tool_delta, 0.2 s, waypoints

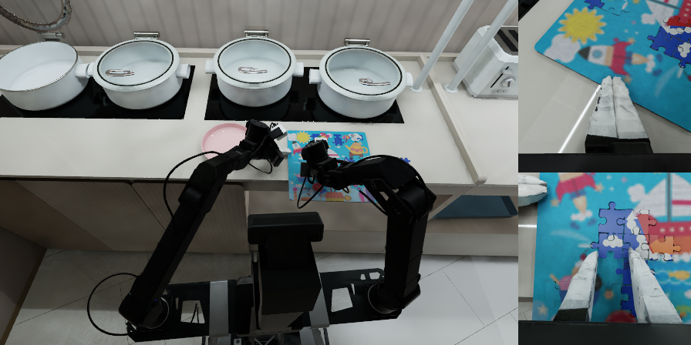R 189 785 537, 0 73 68, 100 1 -1, 33. L 109 794 610, 77 50 40, 46 1 -89, 0. Camera 809, 0 84 55, 100 0 0

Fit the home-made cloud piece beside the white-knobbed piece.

R503500499501501500499
